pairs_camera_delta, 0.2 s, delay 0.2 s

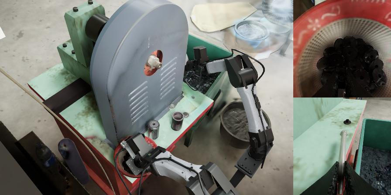R 145 -173 1382, -84 -2 54, 40 -70 60, 12. L -52 264 1004, -34 27 90, 74 -52 43, 11. Camera 1006, 0 -63 -78

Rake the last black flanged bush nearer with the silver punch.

R: position x=-1 y=+0 z=-2 rotation rx=-0.1 ry=-0.7 rz=+0.0 grip=-12 | L: position x=+0 y=-3 z=-3 rotation rx=+0.6 ry=-0.2 rz=+0.3 grip=-11
